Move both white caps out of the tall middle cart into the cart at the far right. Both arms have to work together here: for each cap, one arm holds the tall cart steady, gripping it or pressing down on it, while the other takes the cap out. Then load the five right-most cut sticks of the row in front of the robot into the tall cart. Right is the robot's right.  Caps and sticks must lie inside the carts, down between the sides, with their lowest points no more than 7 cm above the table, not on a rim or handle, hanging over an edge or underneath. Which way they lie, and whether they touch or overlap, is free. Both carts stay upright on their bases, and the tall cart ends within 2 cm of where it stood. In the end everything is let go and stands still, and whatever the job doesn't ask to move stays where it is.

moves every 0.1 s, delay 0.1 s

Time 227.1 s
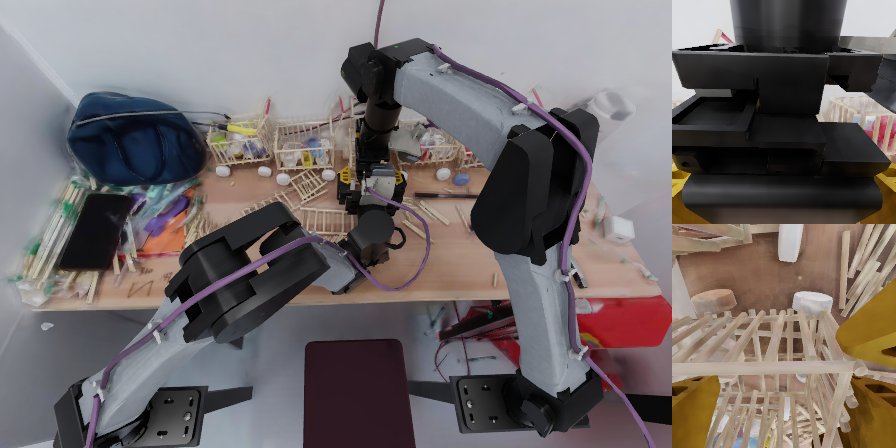C562 R522624354498599514501514401079 L523617347501493600600500499081

R503510505502501497500
R502510504
R502510503
R502510503
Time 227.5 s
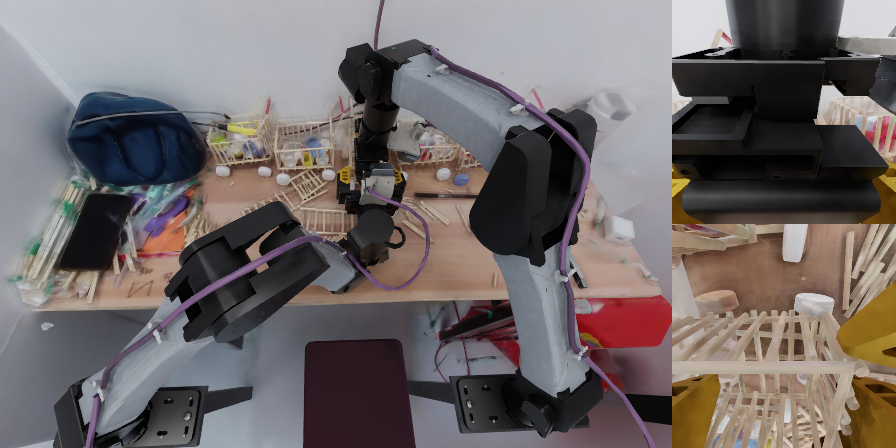C562 R522624354499599515501515401079 L522617348501493600600500499081

R502510502
R503510502
R503510502
R503510502
R503510502
R503510502
R503510502
R503512502499501498500
R503515501
R503516501
R503517501498501498500
R503517501498501498500
R503516501498501498500
R503517501498501498500
R503517501498501498500
R503517501498501498495
R503518501498501497495
R503518501498501497491
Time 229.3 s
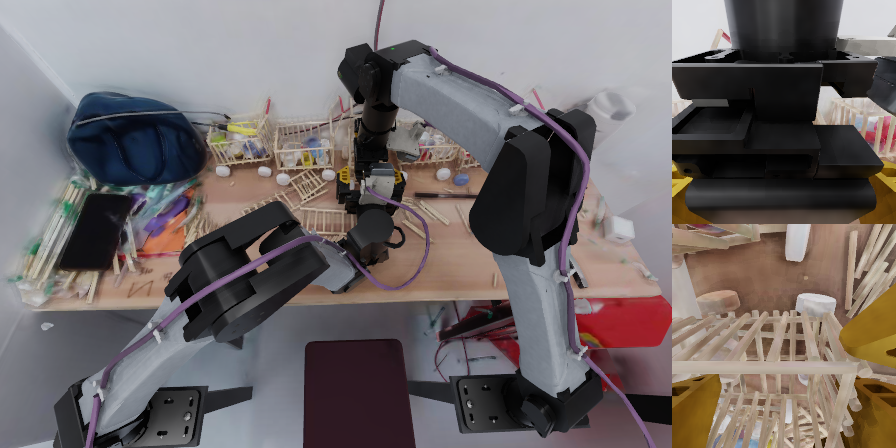C562 R522624355499599516501517401075 L522617348500493600600500500081

R503518499497501498494
R503518498496501498493
R504519498496501498494
R504519498496501498495
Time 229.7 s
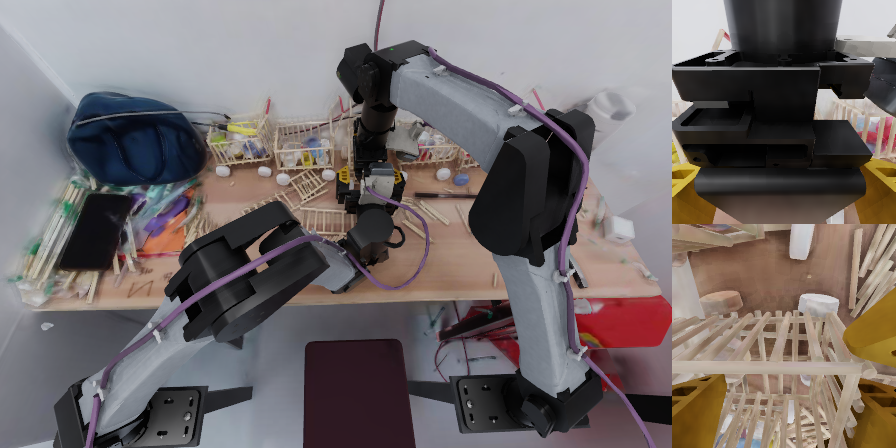C562 R521624355500599517502517401068 L522617348500493600600500500081

R505519499496501498500 L502500498
R505519499496501498500 L502500498
R505519499496501498500 L502500499
R505519499496501498500 L502500498
R505519499496501498500 L502500499
R505519500496501498500 L502500498
R505519499496501498500 L502500499
R505519499496501498500 L502500498
R505519500496501498500 L502500498
R505519500496501498500 L502500499
R505519499496501498500 L502500499
R505519500497501498500 L502500499
R505519499496501498500 L502500498
R505519499496501498500 L502500498
R505519499496501498500 L502500499
R505519500496501498500 L502500498
R502502500500500500500 L502500499
R499484500503500502500 L502500499
R500475500505500503504 L502500499
R500466499506500503500 L502500499
R501466498505500503507 L502500499
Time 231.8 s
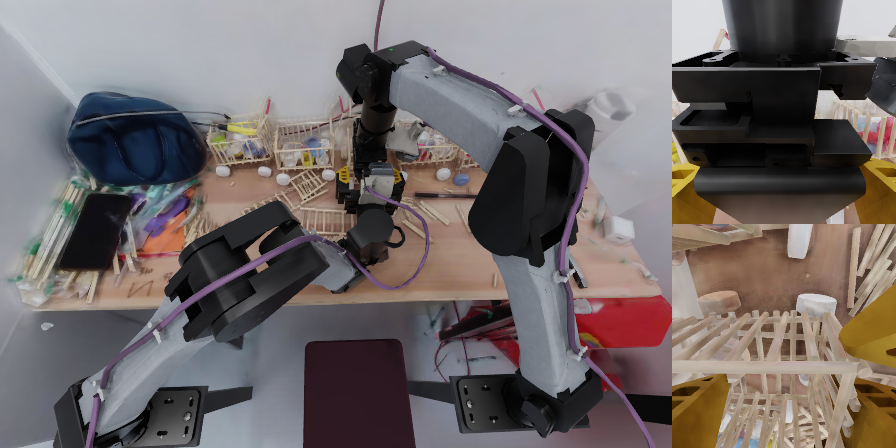C562 R521624354500599517502517401069 L522617347499493600600500500081

R501466498505500503500
R502469498506499502500
R502472499506497500500
R503477500508496498500
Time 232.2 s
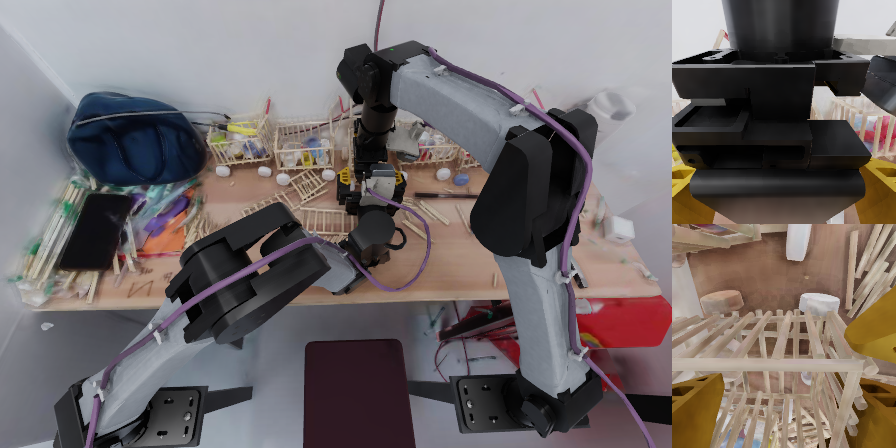C562 R522624354500599517502517402073 L523617347500493600600500500081

R504481502509495497500 L499500502
R505482503509496497500 L499500502
R505484503510497498508 L499500502
R505486503510498498507 L499500502
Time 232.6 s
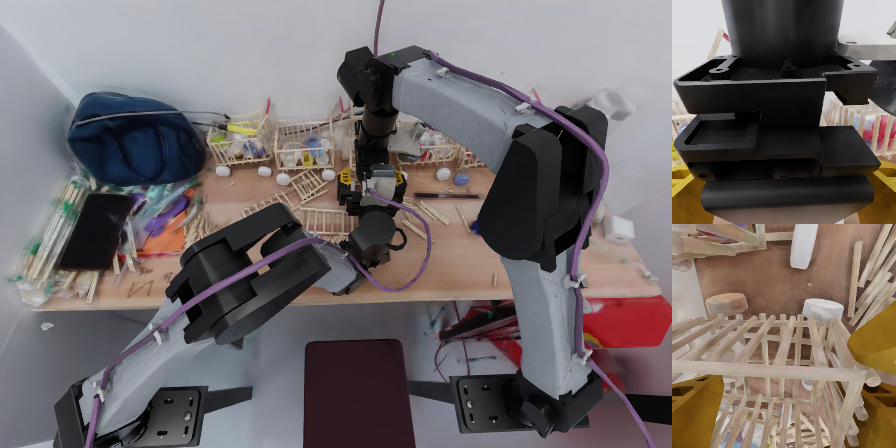C562 R523624354502598521505521402077 L523617347500493600600500500081

R504488504510498499500 L499500502
R503489505509499500500 L499500502
R503491504507499500500 L499500502
R502491504506499500500 L499500502
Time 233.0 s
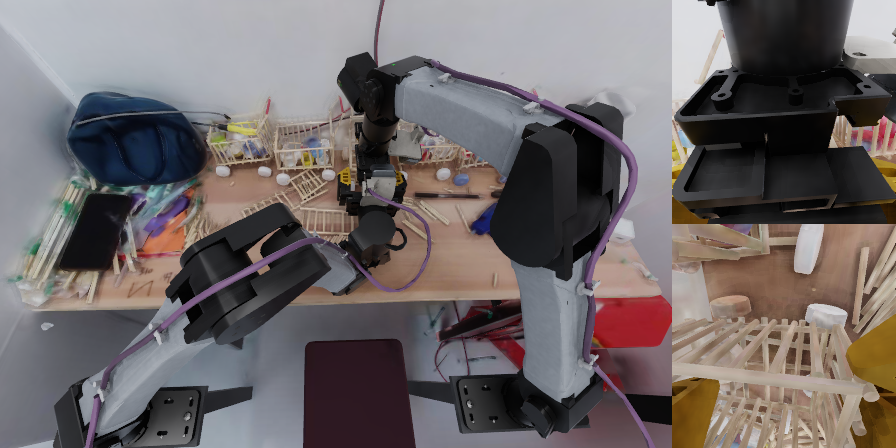C562 R523625355503596527507527404080 L523617347500493600600500500081

R502492503504499500500
R502492501503499500500
R502491500
R502491499
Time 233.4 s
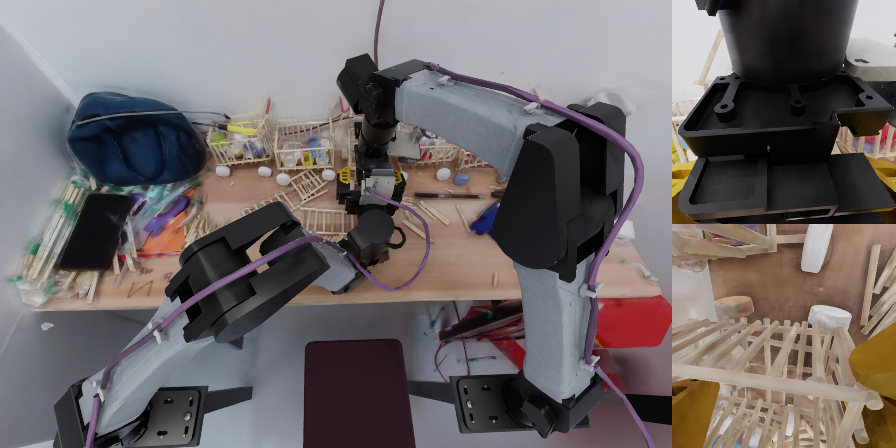C562 R523625355502596529507529405080 L522617347500493600600500500081

R502491499
R502491499
R502491499
R502491499
R502491499
R502491499
R502492499
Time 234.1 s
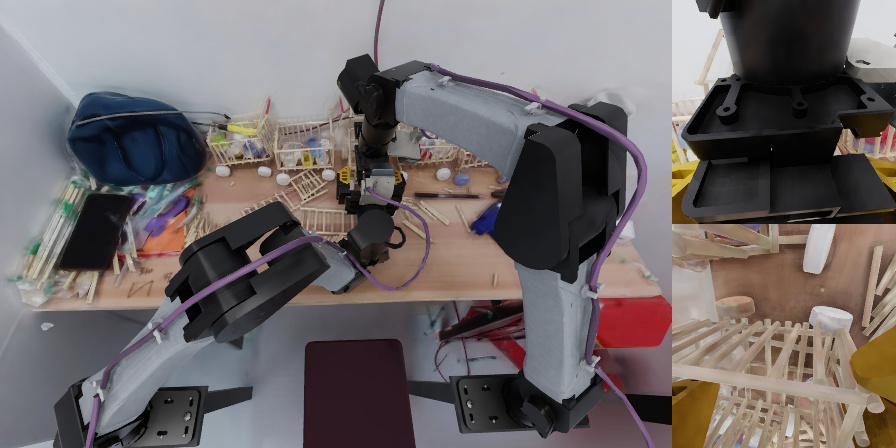C562 R523625356502595530508530405080 L522617347500493600600500500081

R501492498
R501492499
R501492499
R501492499
R501492499
R501492499
R501492499
R500488499501500501500
R500484499502500502500 L500500499
R500482499503500502500
R500480500503500502500
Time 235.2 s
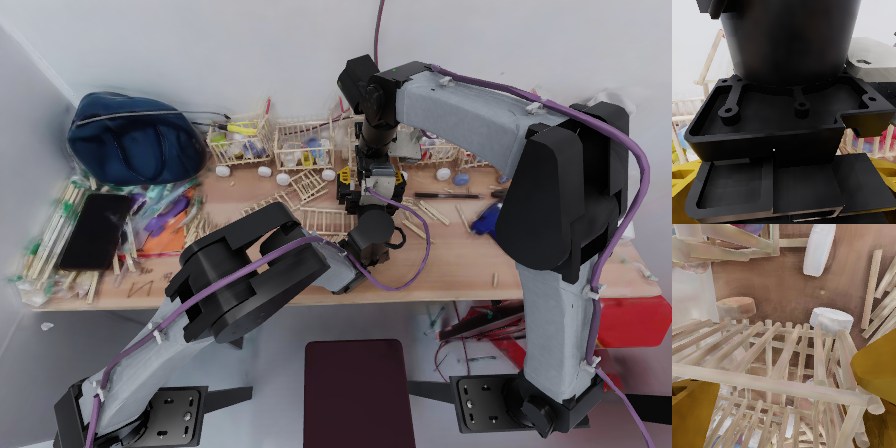C562 R524625355503595530508530405080 L523617347500493600600500500081

R498478501503500503500
R498478502503500503500 L498501501
R497478502504500503500 L498500501
R498479502503500503500 L497500501
R498479502503500503500 L497500501
R498480502503500503500 L495501501
R498480502503500503500 L494501501
R498481502503500503500 L493500501
R498481502503500503500 L492501501
R498481502503500503500 L493501501
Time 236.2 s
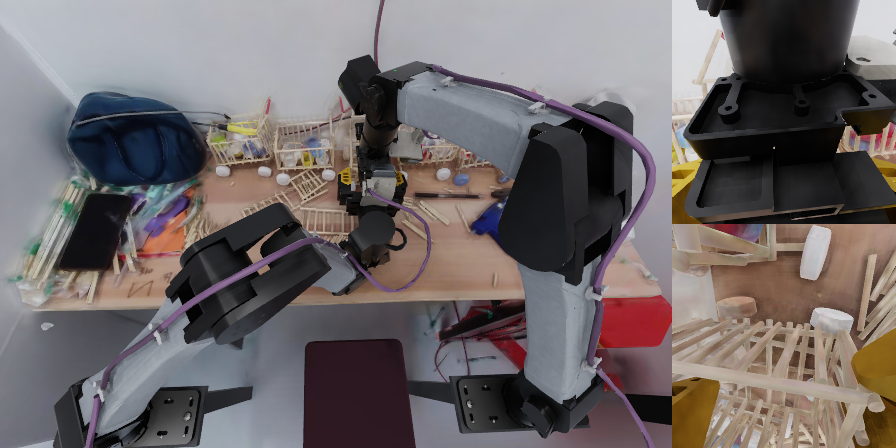C562 R524625355503595530509530405080 L523617347501493600600499499081

R498481502503501503500 L493500501
R498481502503501503500 L493500501
R498481502503501503500 L493500501
R498481502503501503500 L493500501
R498481502503501503500 L493500501
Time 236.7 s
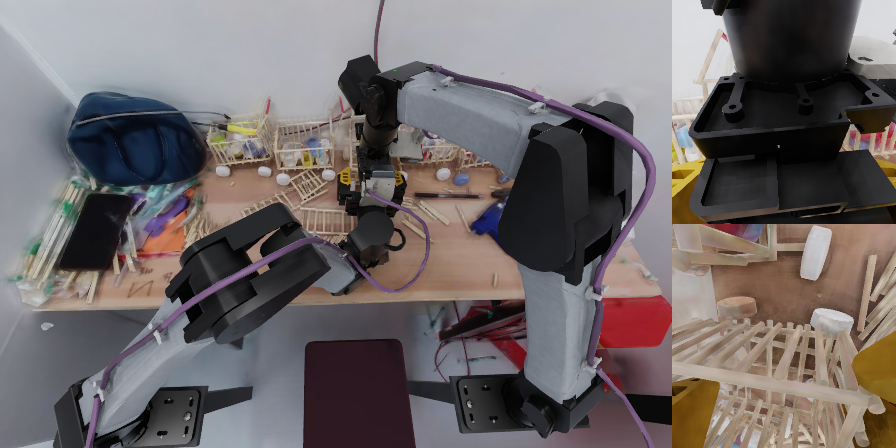C562 R524625355503595530509530405080 L523617347502492600600499498081

R498481502503501503500 L494500501
R497482502503501503500 L496499501
R497484503503501503500 L498499501
R497487503503501503500
